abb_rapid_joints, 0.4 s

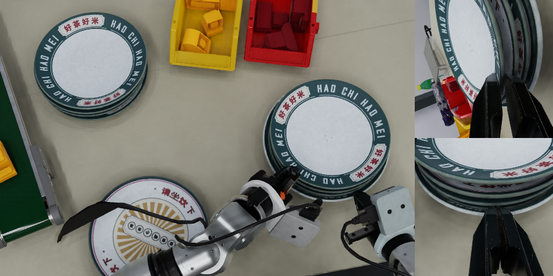R joints 2 -34 -31 -24 21 52 38, 289 -265 50, 85 24 -47, 28 -96 0, 0. L joints -62 1 -57 10 52 21 -46, 328 -162 78, 53 -63 -57, -37 43 -82, 7. Camera 79 -9 914, 36 -3 -93, -10 -100 0
T_ROB_R: MoveAbsJ [2.4,-34.2,-31.2,-23.9,20.8,52.3,38.2], vmax, fine, tool0;
T_ROB_R: g_MoveTo 0.0;
T_ROB_L: MoveAbsJ [-62.4,1.1,-56.7,10.5,51.6,21.1,-46.4], vmax, fine, tool0;
T_ROB_L: g_MoveTo 6.8;

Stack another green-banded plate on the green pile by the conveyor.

T_ROB_R: MoveAbsJ [2.3,-34.2,-31.1,-23.5,21.1,53.1,38.3], vmax, fine, tool0;
T_ROB_R: g_MoveTo 0.1;
T_ROB_L: MoveAbsJ [-61.7,4.6,-55.9,-0.1,53.2,24.9,-52.0], vmax, fine, tool0;
T_ROB_L: g_MoveTo 0.0;
